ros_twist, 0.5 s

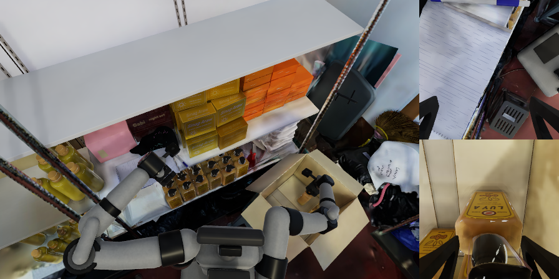R 408 -517 101, 7 7 -100, 66 -75 0, 64. L 277 263 552, 28 1 -96, -61 -77 -19, 89. Camera -130 47 1441, 54 3 -84, 5 -100 0

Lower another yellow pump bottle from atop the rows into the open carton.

right_twist: {linear: {x: 0.032, y: 0.063, z: 0.181}, angular: {x: 0.01, y: 0.01, z: -0.04}}
right_gripper: {position: 0.065}
left_twist: {linear: {x: 0.000, y: 0.000, z: 0.000}, angular: {x: 0.00, y: 0.00, z: 0.00}}
left_gripper: {position: 0.089}
